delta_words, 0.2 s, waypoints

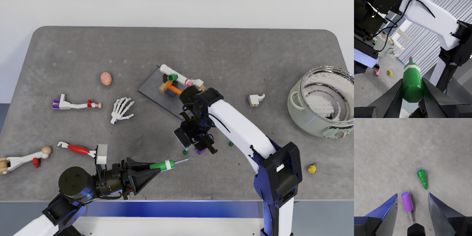R 71 836 303, -13 98 -16, -56 6 83, 34. L -41 656 171, 96 -2 29, 20 -70 -69, 22. Camera 928, 2 90 43, 100 -2 0

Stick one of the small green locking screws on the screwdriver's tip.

R left 15 down 16 away 6 tipaway 3 ccw 15 tipleft 1 open 1 L right 0 close 22
